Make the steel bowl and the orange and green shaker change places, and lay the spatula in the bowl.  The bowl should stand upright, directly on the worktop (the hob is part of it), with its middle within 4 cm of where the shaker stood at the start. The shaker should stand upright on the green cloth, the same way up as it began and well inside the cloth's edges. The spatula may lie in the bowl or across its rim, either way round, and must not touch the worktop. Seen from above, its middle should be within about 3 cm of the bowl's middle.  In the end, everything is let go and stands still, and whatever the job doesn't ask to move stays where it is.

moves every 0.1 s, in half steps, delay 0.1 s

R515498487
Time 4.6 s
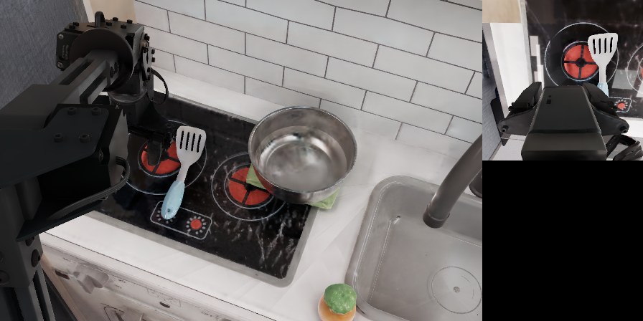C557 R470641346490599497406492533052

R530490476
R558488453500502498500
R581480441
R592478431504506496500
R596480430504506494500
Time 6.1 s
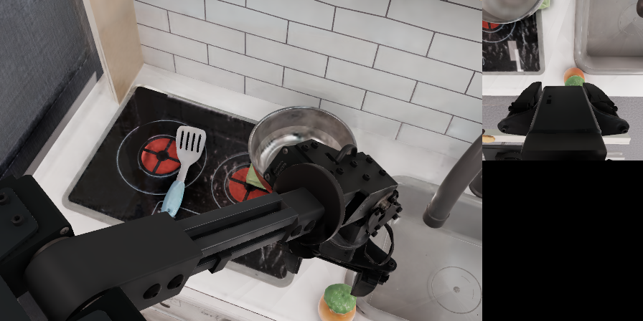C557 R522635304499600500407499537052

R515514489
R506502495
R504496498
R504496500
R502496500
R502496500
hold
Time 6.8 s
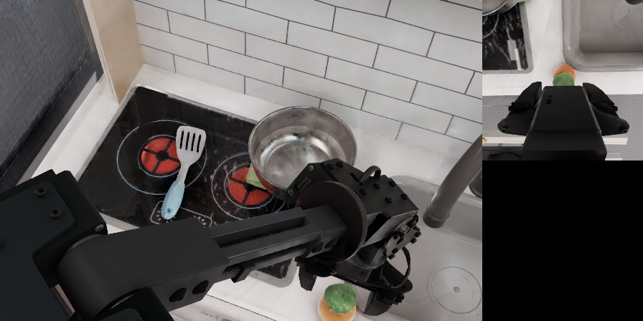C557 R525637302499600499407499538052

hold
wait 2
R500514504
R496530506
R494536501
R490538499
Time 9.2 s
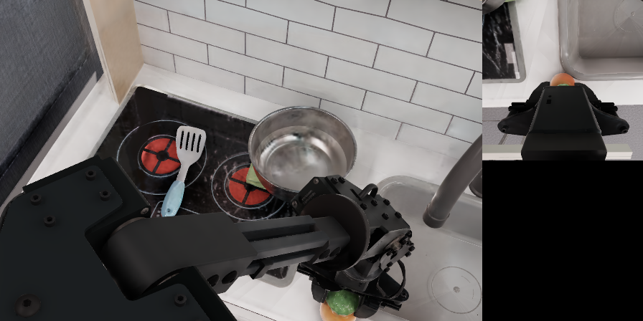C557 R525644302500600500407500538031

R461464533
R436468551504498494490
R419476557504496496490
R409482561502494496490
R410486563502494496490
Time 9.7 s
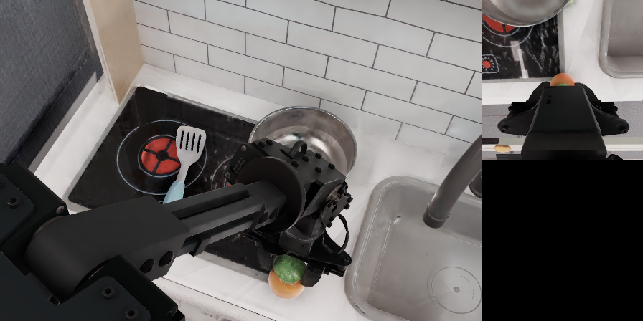C557 R511640310498600498409499540031

R419494557504492496490
R430500550504492496490
R455508534504494496490
R476516522504494496490
R493514511
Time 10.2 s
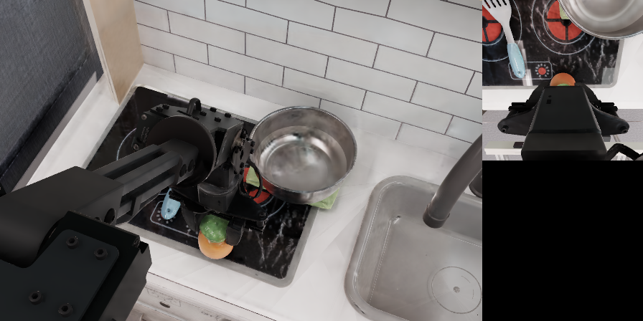C557 R494641321499600498407499538031

R497508508
R501502506
R503502506
R501500506504500498516
R501500506504500498516
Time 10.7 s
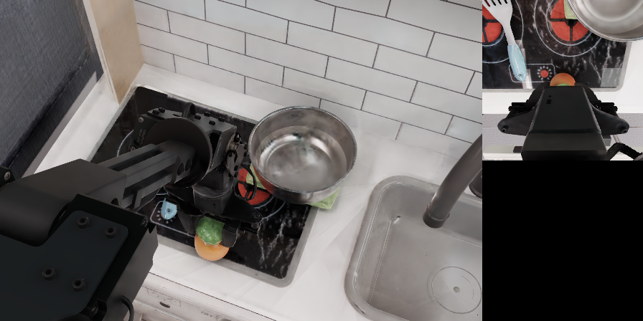C557 R494643321499600498407500537033

R502498504502502498511
R503494508
R503494508
R503494506
R503494506
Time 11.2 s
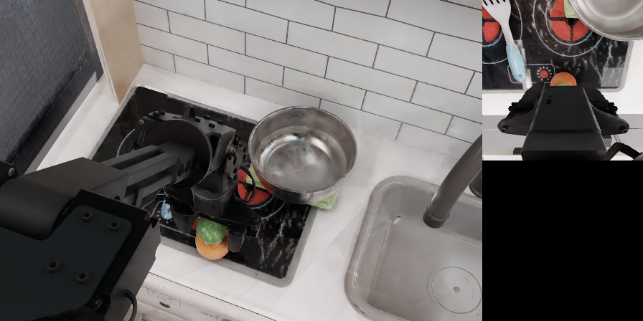C557 R493644321499600498407500538045

R502496504
R502496504
R502498504
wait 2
R502476502
R501456506
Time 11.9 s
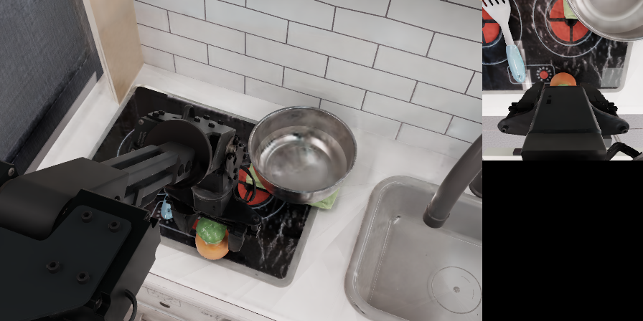C557 R493644321499600498408500538045

R515444533500504498500
R527440558502510496500
R537458585499520492492
R546478602495530490492
R544498602493528491488
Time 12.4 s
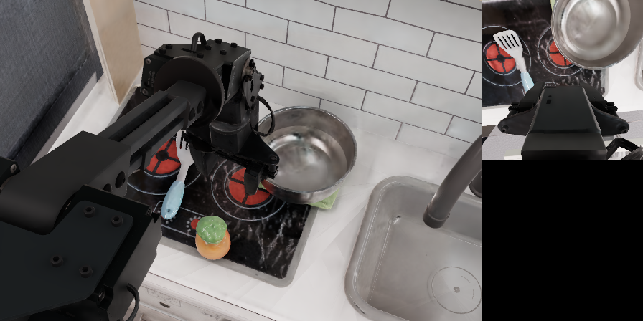C557 R500631334503600498413504549040

R541506592493522493492
R527514566492512495500
R518520544494506500500
R508516521
R503508506
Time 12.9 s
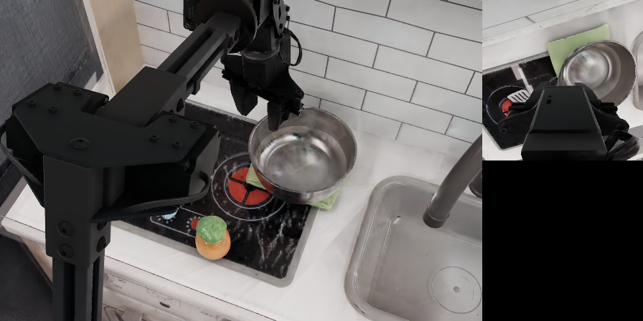C557 R507633351508600494420510560031

hold
hold
hold
R498514498
R494532498
R494542498
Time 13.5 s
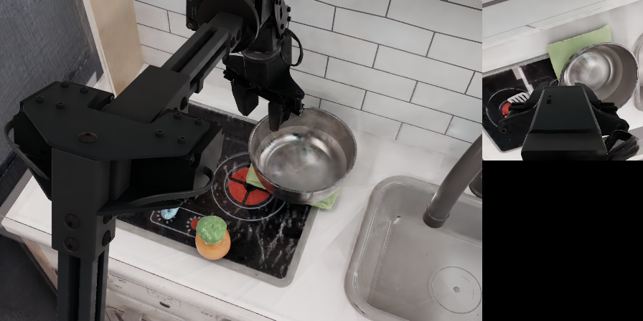C557 R508634352508600494421510560031

R496542496498498500500
R497538494
R497530494
R497520492498498502469
R497514492496498502469
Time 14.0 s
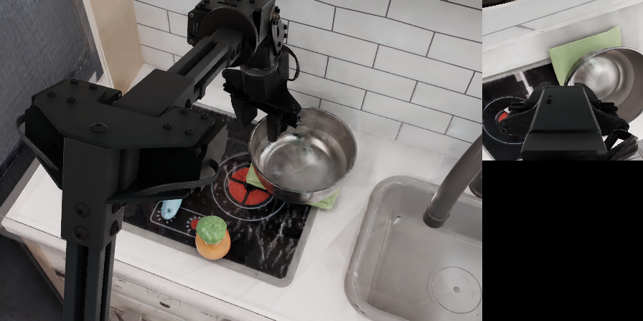C557 R507640352508600494421510560024

R499510494498500500484
R497508494498500500495
R499508494498498502495
R497508494498498502495
R499508494
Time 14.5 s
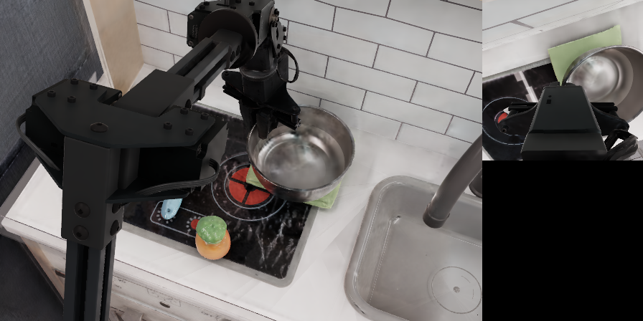C557 R507641352508600494421510560006

R498506496
R498506496
R498506498
R498504498
R500504498
R500504498
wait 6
R500486498
R500470496
R506466472
R512464449
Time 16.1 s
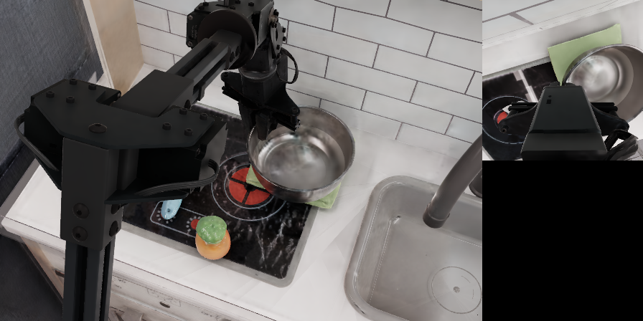C557 R507641351508599493420510559006

R518468427
R525470420506504497495
R529472416508504497495
R529474418508502497495
R526484426508504495495
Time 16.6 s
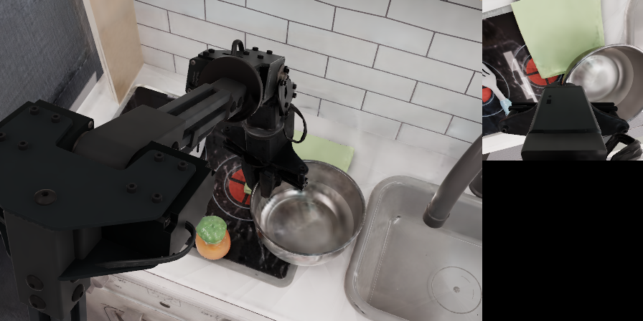C557 R508640330505599489419510558006

R526490434508504495495
R522500458506502495495
R520504482506502495495
R516502497504500494495
R516500501
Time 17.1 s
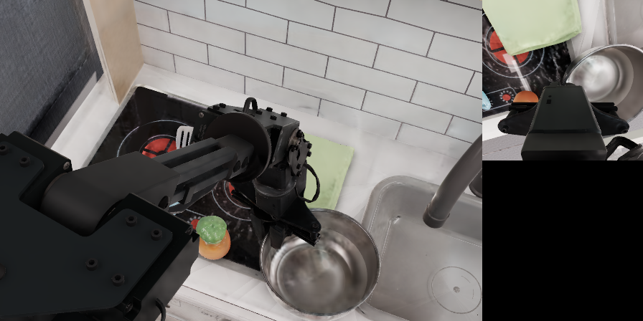C557 R510642318506600492420509559006

R516502501
R516502501
R516502499
R516502499
R516500499
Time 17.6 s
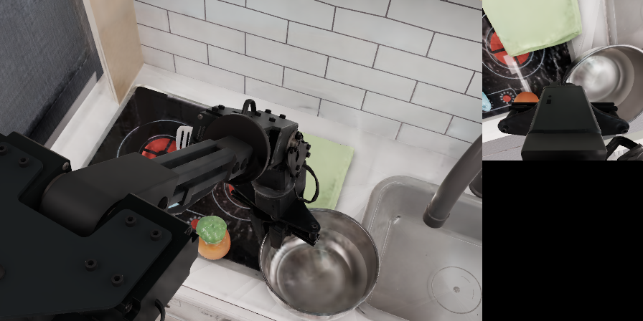C557 R510642319506600493420509559006

R516500499
R516500499
R516500499
R516500499
R516500499
R516494499
R516486497
R514482495
R517480493
R516482495
R518484498
R518484498
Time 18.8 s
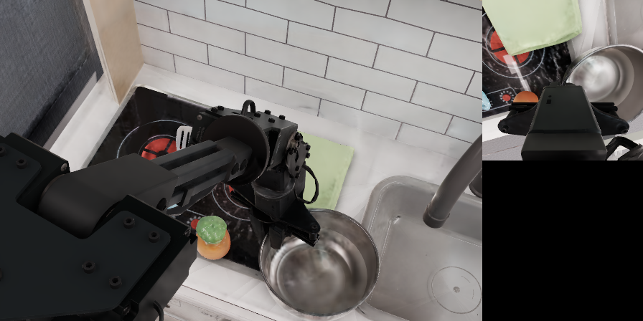C557 R510642318506600493420509559006

R516486497
R518486498
R516486497
R514488499
R510492501
R497492510
R495494508
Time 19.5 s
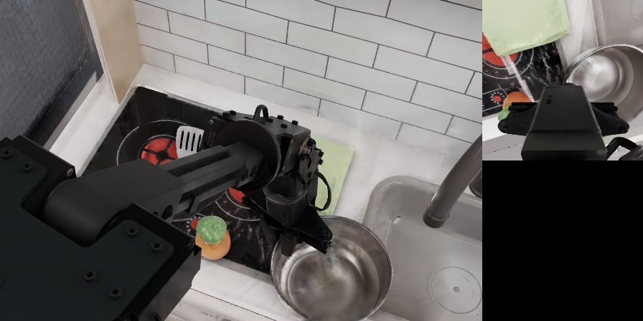C557 R512641316507599492421511560006

R496496506
R498496504
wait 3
R500504506
R497508512
R497508510
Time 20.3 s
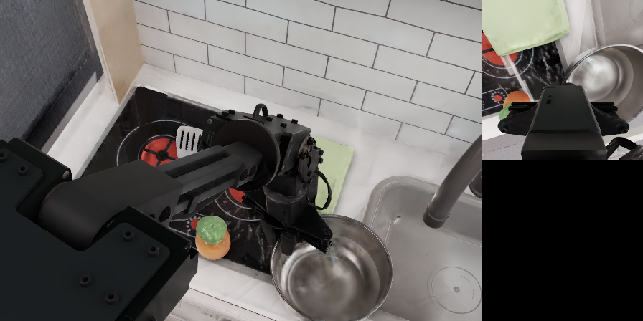C557 R512641316508599492421511560006

R499506510
R501510508
R501510508
R501510508
R501510506
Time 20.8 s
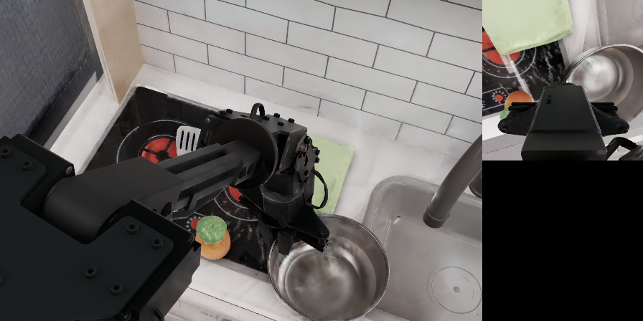C557 R512642317507599491420511559006

R501510506
R502510504502502500521
R500500500500500500521
R500500500500500500515
hold
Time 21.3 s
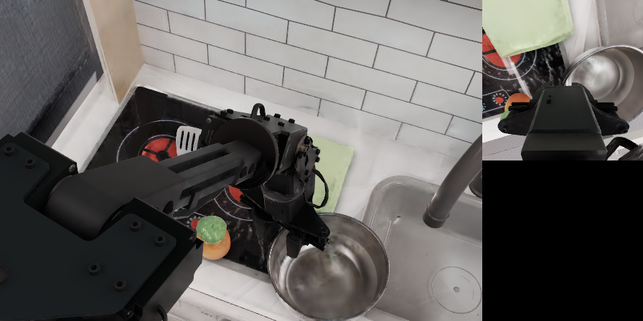C557 R512642317508599492420511559024

R502504502
R500504500
R498484502
R496462502
R473456506504492502500
R453458514508482505500
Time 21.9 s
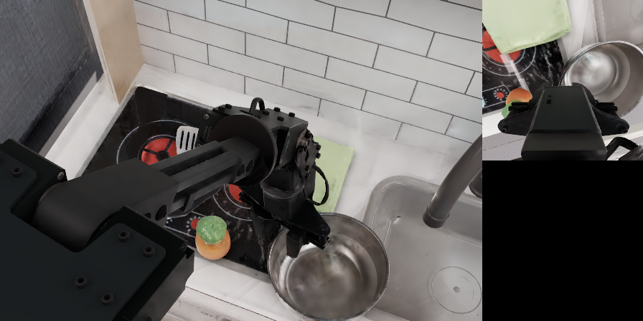C557 R511638317507599491420511559025

R424480516507468511526
R408498514507458515526
R423514506503470512515
R446522501501486506500
R472518500500494502500
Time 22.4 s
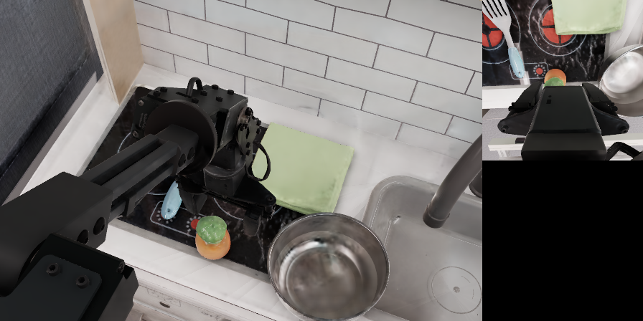C557 R496635321501600498408502539051

R486510495
R494506496
R496506496
R494506496
R494504496
R496506496
R498504498
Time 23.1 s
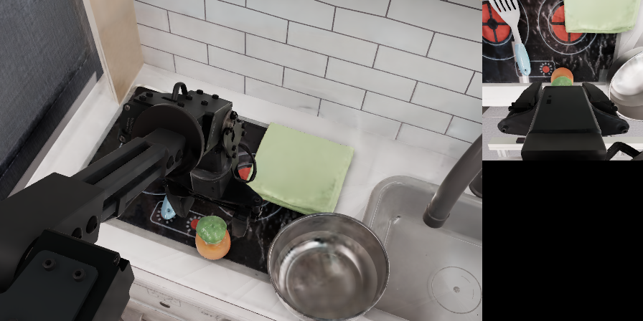C557 R494636321501600498407502537051

hold
hold
R502516496
R504532494
R502536494
R502534494
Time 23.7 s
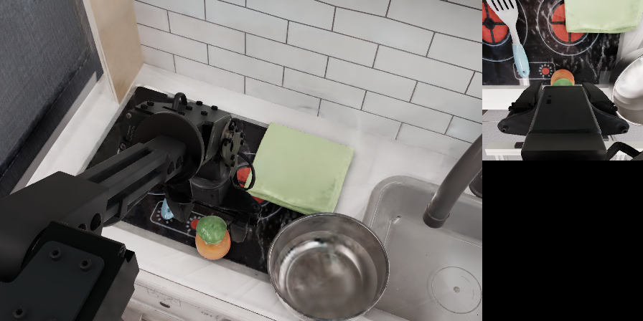C557 R494639321501600500407501537051

R500526498
R500520496
R500512498500500502469
R502506498500500500469
R502502498500500500481
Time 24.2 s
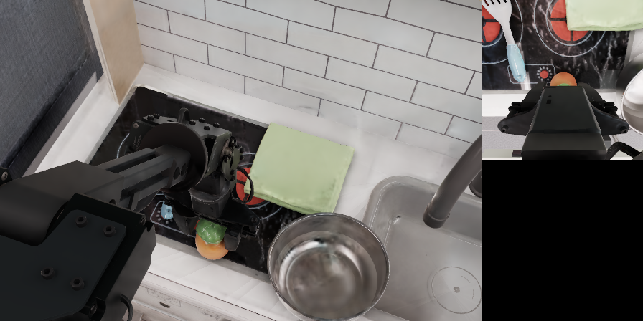C557 R493644321501600500407501538035

R502502498498498500490
R504502498498498500490
R502502498498498500490
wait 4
R502486500
R502470500
R519460518
R537456539
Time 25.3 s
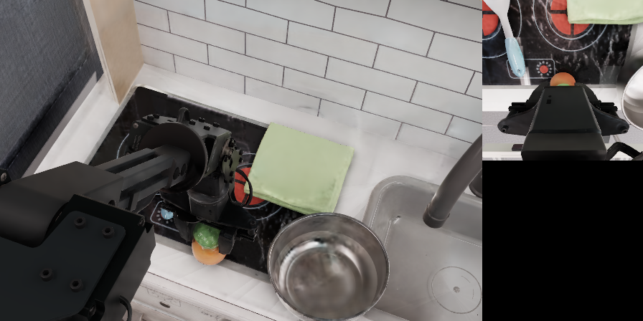C557 R493643319499600495407501536031

R563462563508502497490
R576474573506504499490
R582490571
R584496573
R571508562
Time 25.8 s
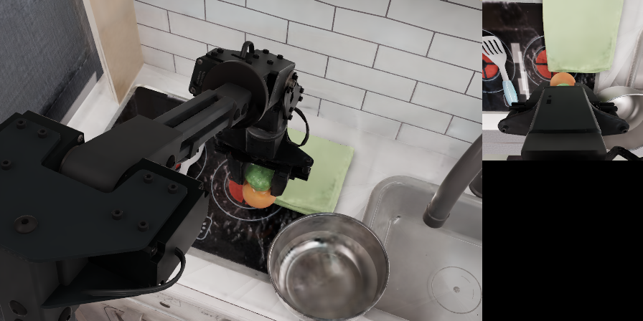C557 R508637334500600498407501536031

R558516553
R536522531
R521524518
R509512511
R507504509
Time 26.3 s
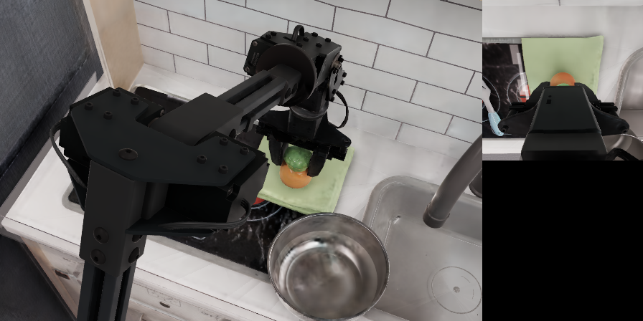C557 R517643342500600496407501536031

R507508507
R505508506
R506506504502502498516
R504506504502502498516
R504504502502502500511
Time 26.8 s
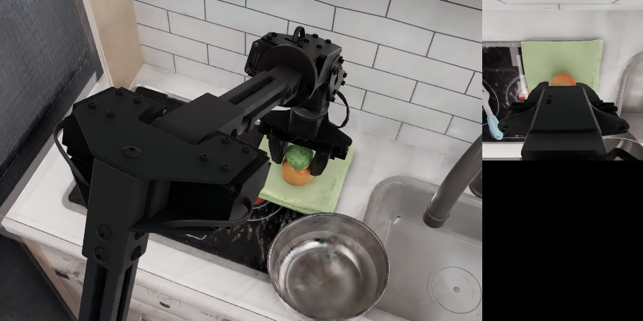C557 R517644343500600497407501536039

R505492506
R505490506
R504492504
R502494504
R502496502
R502496502
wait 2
R500478500
R498456500
R476442498502496498500
R458440495
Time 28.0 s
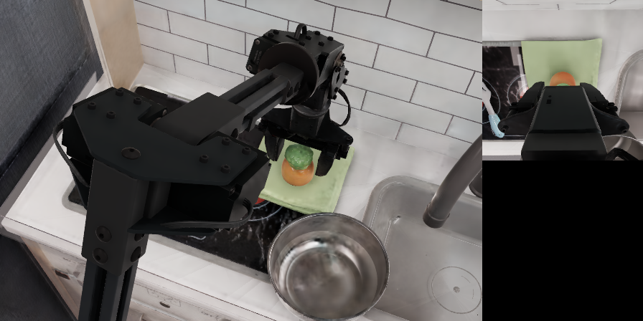C557 R518641343500600498407501537045

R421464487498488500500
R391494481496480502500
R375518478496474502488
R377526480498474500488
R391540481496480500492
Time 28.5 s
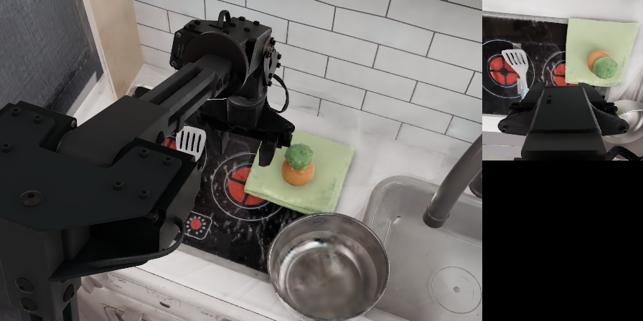C557 R499636341500600500404501527038

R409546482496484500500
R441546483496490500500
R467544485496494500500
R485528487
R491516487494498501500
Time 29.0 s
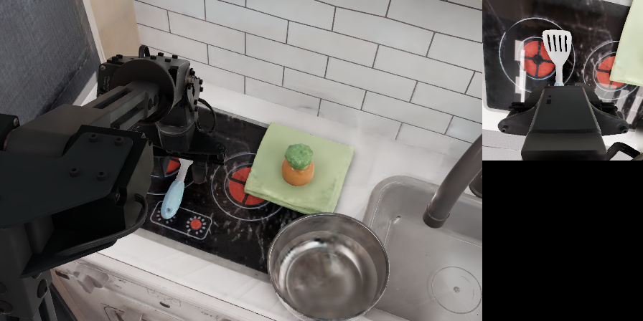C557 R484644339501600502402500520033

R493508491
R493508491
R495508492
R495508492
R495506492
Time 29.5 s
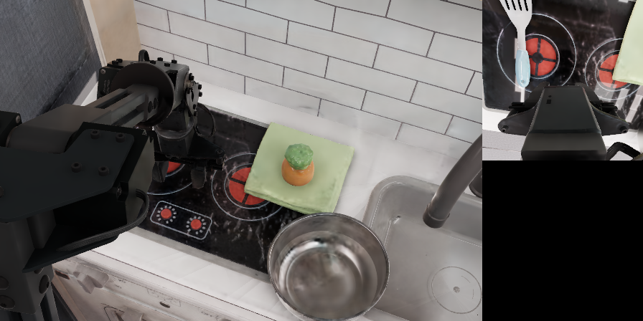C557 R484645339500600501402500519033

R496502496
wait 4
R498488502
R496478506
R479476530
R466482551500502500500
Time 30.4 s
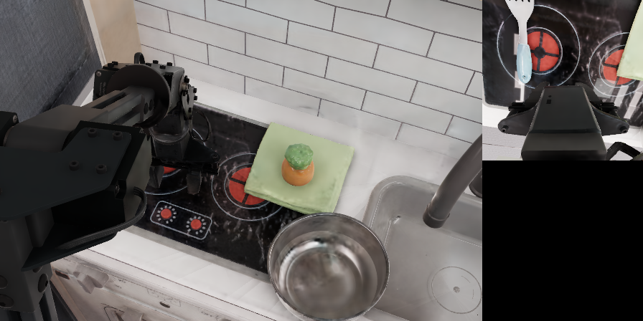C557 R482645338500600498402500519033

R458488567
R457502561500500498500
R468508546
R477512530
R491506515
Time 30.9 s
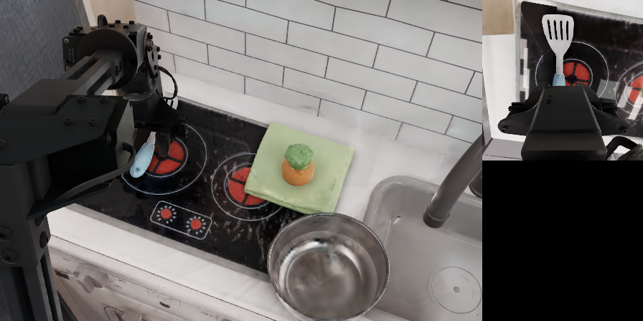C557 R473645350500600499402500521033

R497498512
R501492510
R501490508
R501490510
R501494506
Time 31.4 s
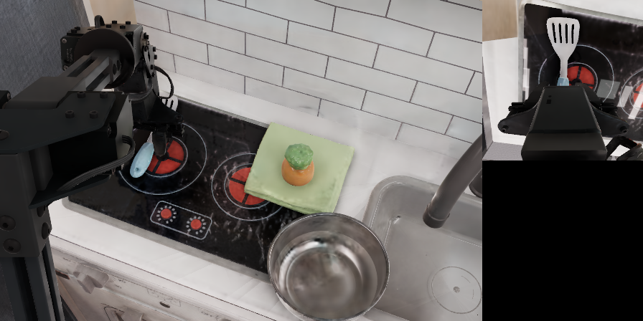C557 R473645351500600499402500521033

R502496502
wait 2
R500504498
R498508496
R499512494
R499512490
